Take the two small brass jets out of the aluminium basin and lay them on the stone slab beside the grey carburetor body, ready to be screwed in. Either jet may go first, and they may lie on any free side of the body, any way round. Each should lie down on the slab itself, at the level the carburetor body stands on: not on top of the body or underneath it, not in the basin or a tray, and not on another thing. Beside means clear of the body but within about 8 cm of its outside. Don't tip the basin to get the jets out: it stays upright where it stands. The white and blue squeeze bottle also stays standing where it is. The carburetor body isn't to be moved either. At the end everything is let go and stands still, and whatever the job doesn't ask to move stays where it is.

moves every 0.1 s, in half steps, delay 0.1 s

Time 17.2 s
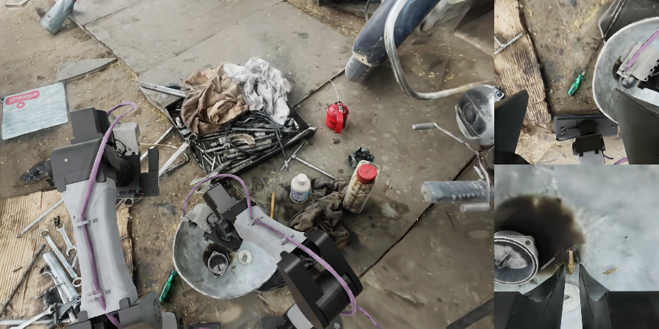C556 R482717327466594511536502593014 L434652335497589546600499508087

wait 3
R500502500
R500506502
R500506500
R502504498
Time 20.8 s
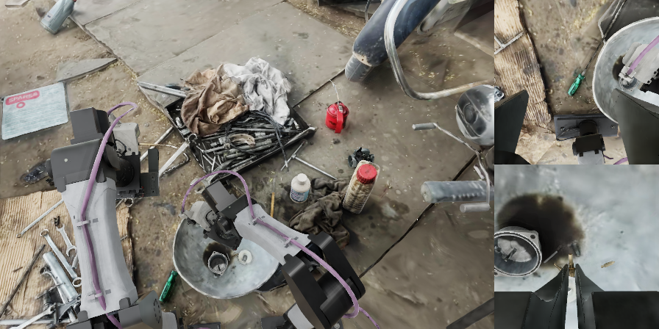C556 R482713326467594510536503593007 L434652335497589546600499508087

R504408515504504503500
R504386521505508505500
R513384529505522505500
R521392534507536505500
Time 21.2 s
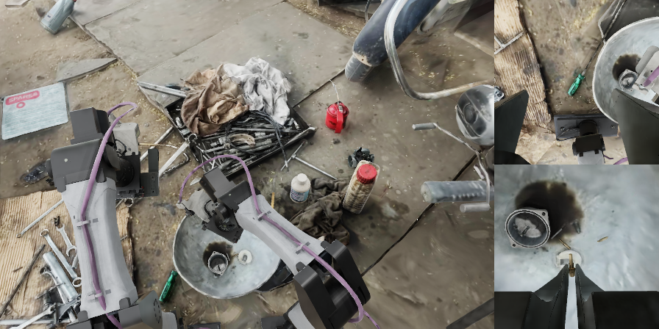C556 R484698327468594510538503592007 L434652335497589546600499508087

R533410542504548503500
R544420548504552503500
R553440556502552502500
R559458559502550500500
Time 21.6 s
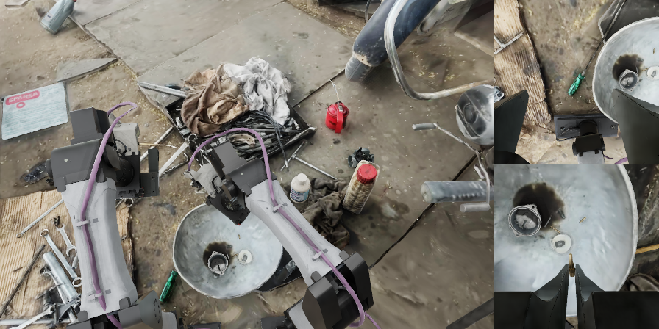C556 R489681333468592520557502582007 L434652335497589546600499508087

R547480547498540498500
R548496549496538497500
R556504554494540497500
R552508550494534499500
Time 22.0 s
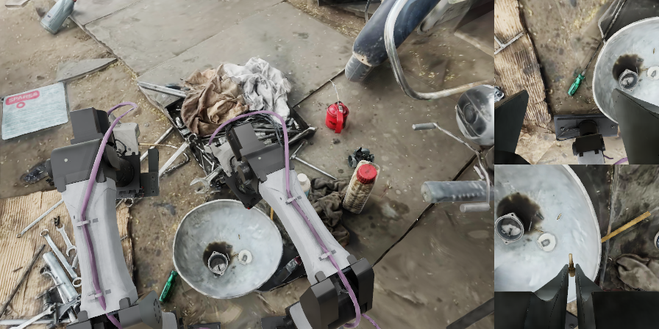C556 R497674341472591530574501567007 L434652335497589546600499508087

R554510552494534499500
R558514555494538499500
R550516549494534497500
R552518552496536497500
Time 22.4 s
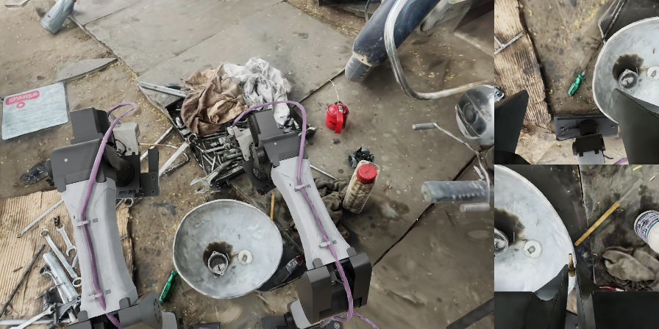C556 R507673349478591534585501552007 L434652335497589546600499508087

R557516558496538499500
R554516554498534500500
R557518558498536500500
R559516559498538500500
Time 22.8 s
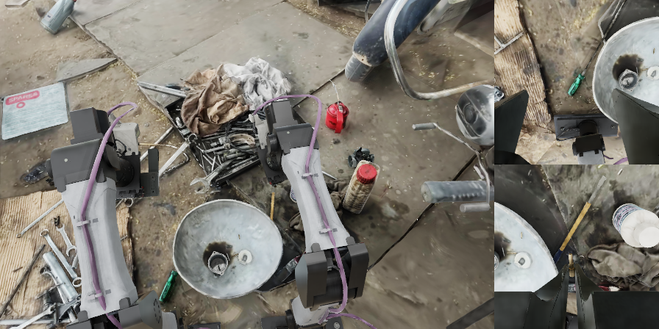C556 R516674356484591538594502535007 L434652335497589546600499508087

R553516556498536498500
R557518557496538497500
R562518561498540498500
R558518555498536500500
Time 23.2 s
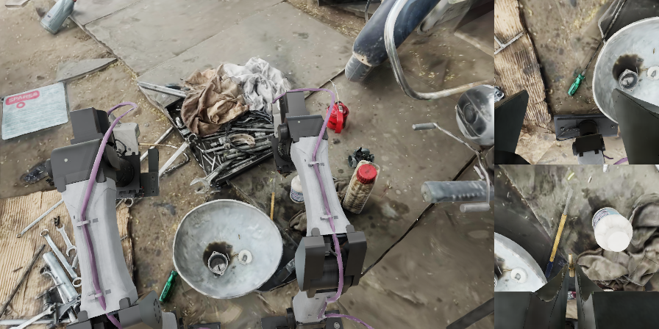C556 R523673364491591541598502519007 L434652335497589546600499508087

R562520555496538499500
R563518560498540500500
R558522553496536499500
R563526549494538497500
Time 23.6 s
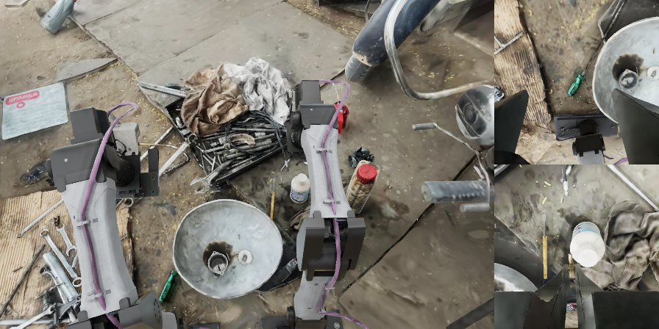C556 R532672373498590544600502501007 L434652335497589546600499508087

R566524554496540497500
R559524549496536497500
R565526548498540498500
R568526552500542498500
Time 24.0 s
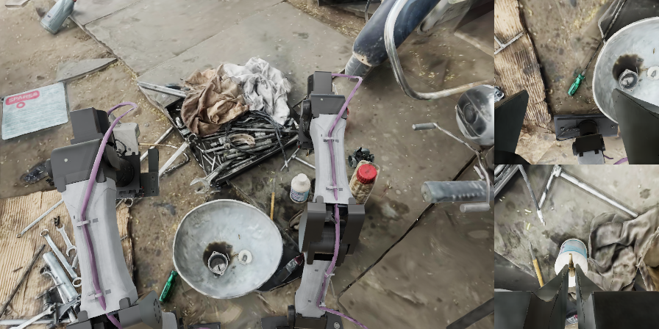C556 R541673380506589545599502483007 L434652335497589546600499508087

R559526545500538498500
R563536545501540496500
R566540552503542494500
R559540547503536494500
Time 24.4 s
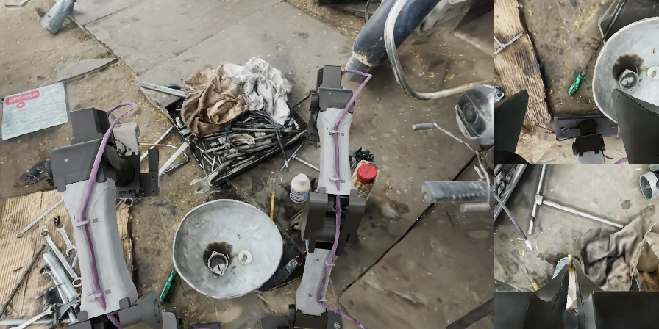C556 R549673388515587546594502466007 L434652335497589546600499508087

R565550546503540494500
R567558548503542492500
R558554542503538494500
R557572536497540495500
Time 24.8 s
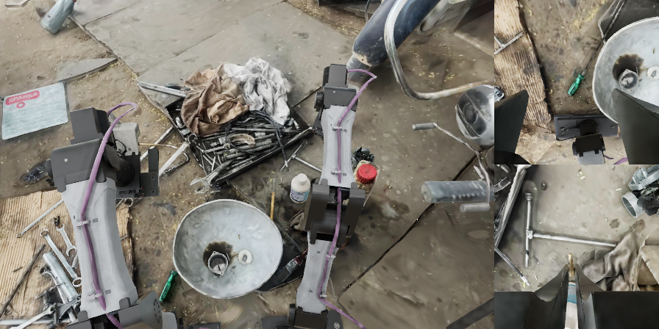C556 R557677395525585547587502450007 L434652335497589546600499508087

R557580536496544497500
R551576533496540497500
R546590526492538501500
R541590523491536503500
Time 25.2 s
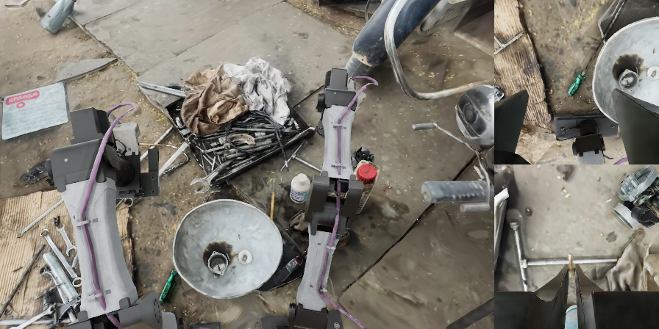C556 R562685400533585541577501436007 L434652335497589546600499508087

R537592519491534505500
R531580509489528502500
R526572504489520502500
R522564504492514501500
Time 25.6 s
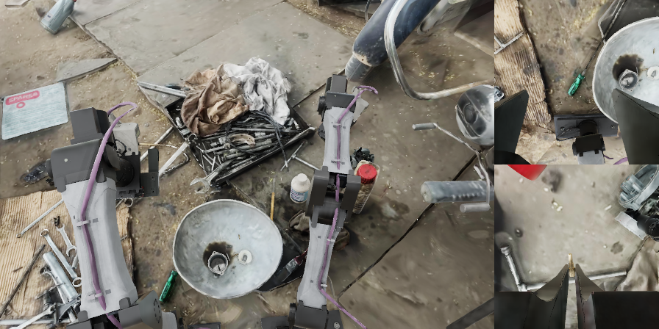C556 R565694403536587535568501427007 L434652335497589546600499508087

R522562504492510501500
R522564502492508501500
R520568499489508502500
R517568497487506502500
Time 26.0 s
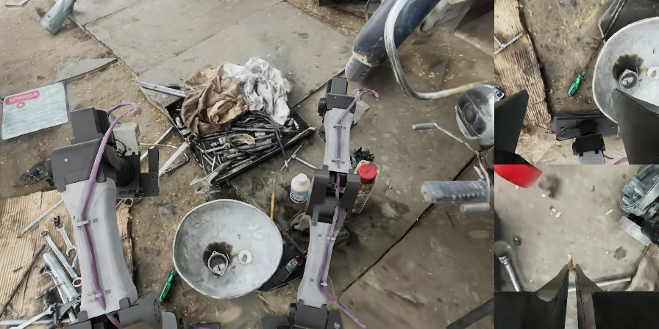C556 R567697404536587534565503424007 L434652335497589546600499508087

R513572494487506504500
R513570496487504504500
R513568496489504504500
R511566496489504504500
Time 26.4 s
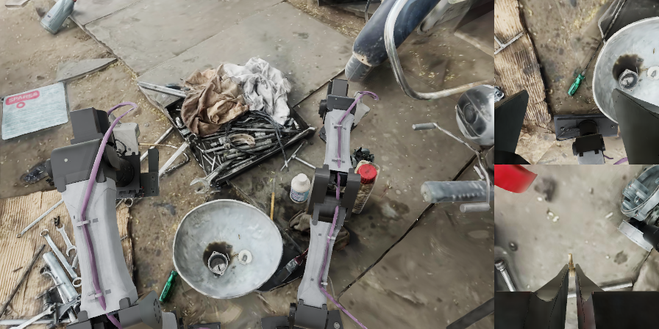C556 R568700404536587533565502424007 L434652335497589546600499508087

R509562493489504504500
R506560491487504504500
R506560491487504504500
R506560491487502504500
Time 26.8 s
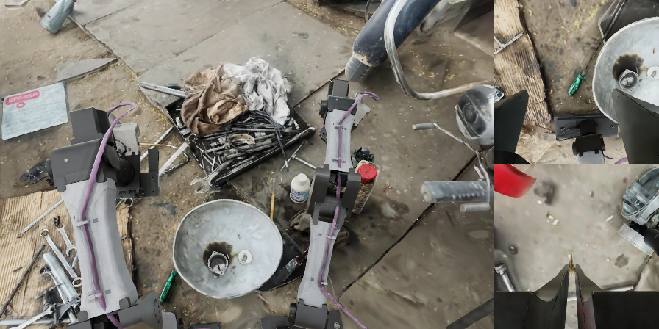C556 R568700405536587533564502423007 L434652335497589546600499508087

R506556491487502502500
R506546491489502502500
R503530494494502501500
R502512498
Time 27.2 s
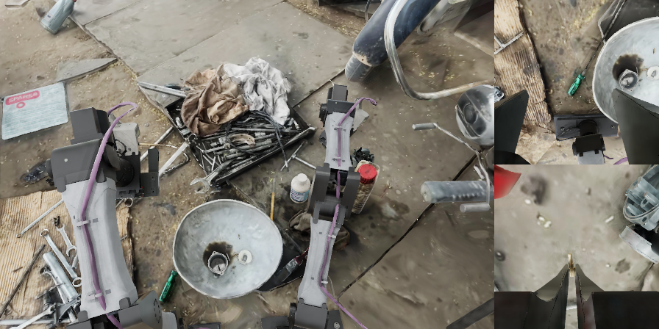C556 R568707403535589528564499423007 L434652335497589546600499508087

hold
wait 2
R504504503
R505508505
R507512507
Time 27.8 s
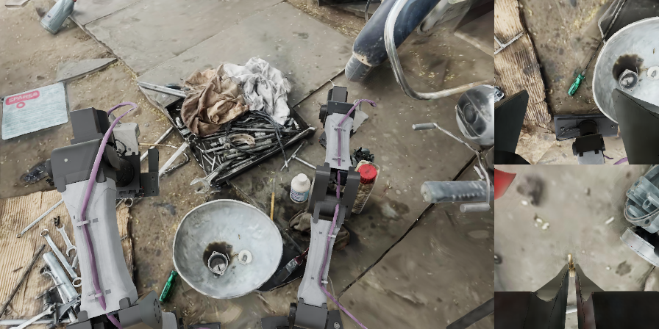C556 R569708404535589528563499423007 L434652335497589546600499508087

R508512510
R508508514
R509498518
R507500515
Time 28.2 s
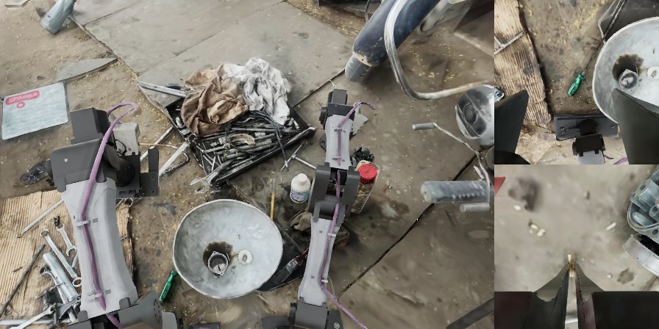C556 R569711404535590526563498422007 L434652335497589546600499508087

R504504511
R505510509
R503516505
R500520498
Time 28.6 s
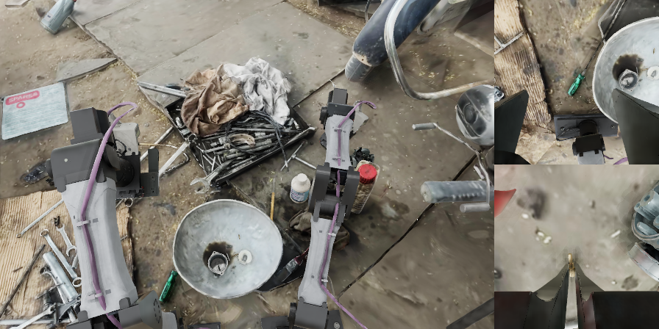C556 R570711406536589529563500422007 L434652335497589546600499508087

R500500500500500500500
R500500500500500500500
hold
hold
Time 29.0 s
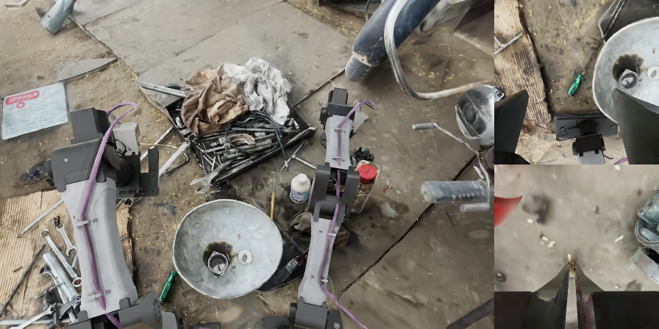C556 R570711407536588531563501422007 L434652335497589546600499508087

R500500500500500500514
R500500500500500500508
R500498500
hold
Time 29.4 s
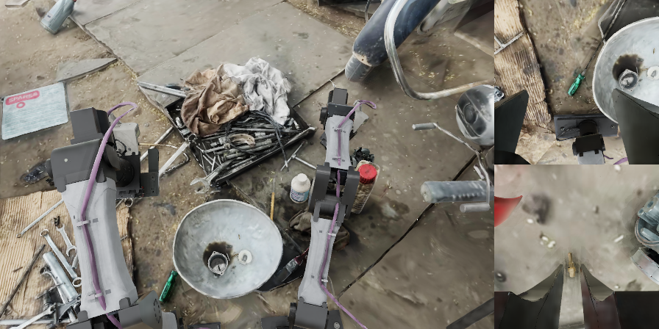C556 R570711407536588531563501422015 L434652335497589546600499508087

R500490500
R500484500
R500468502
R503452509507500495500
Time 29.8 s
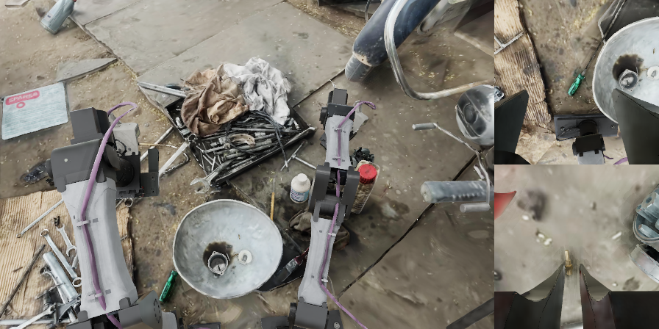C556 R570711406535589528563500422015 L434652335497589546600499508087

R502454513509500495500
R503466509509500495500
R503470509507500495500
R501476506505500495500
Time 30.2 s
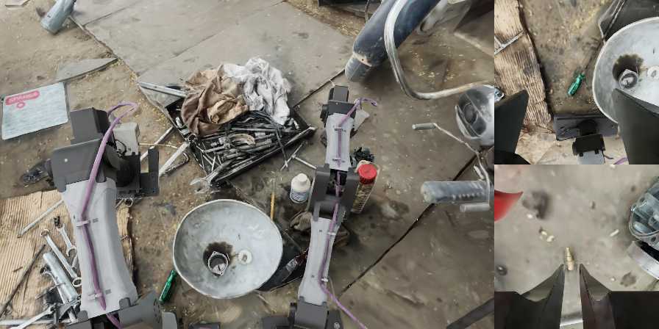C556 R570709407536589530563501422015 L434652335497589546600499508087

R501476504
R501476504
R503474505505500497500
R501478504
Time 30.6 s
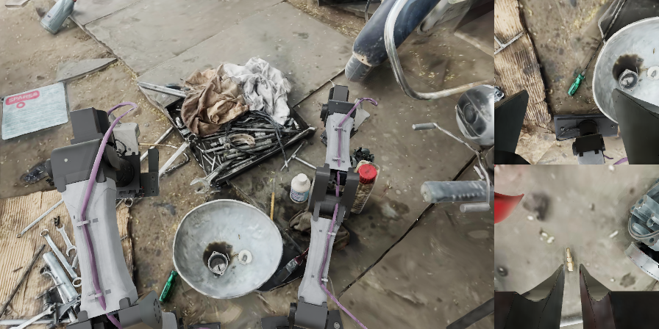C556 R571708407537588530563500422015 L434652335497589546600499508087

R501484504
R500492500
R500496500
hold
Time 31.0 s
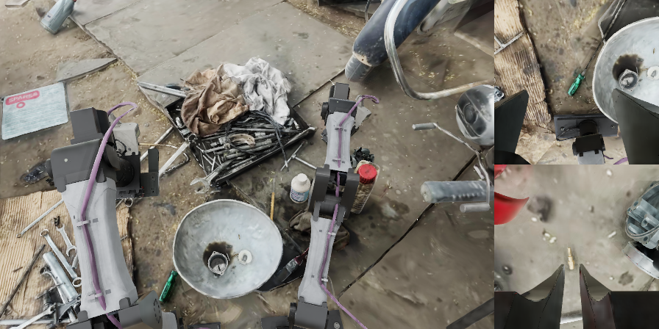C556 R571706407537587531562501422015 L434652335497589546600499508087

hold
R496468497505498493500
R493440493510496488500
R481402481515486482500
R468368474518476481500
R444360458513466486500
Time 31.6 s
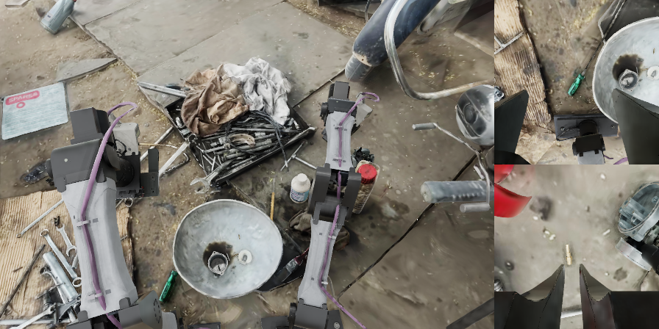C556 R571699406541584536564501423015 L434652335497589546600499508087

R430374445503462492500
R423418438494464501500
R419458439486466508500
R419482441484468511500
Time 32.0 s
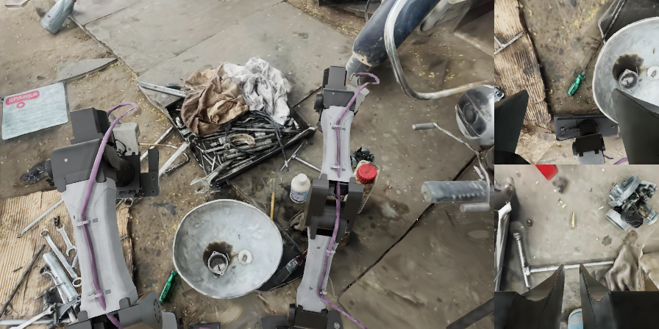C556 R562678398539580545575501434015 L434652335497589546600499508087

R436494459488474510500
R434494456490474510500
R428496447488474512500
R417494437486472512500
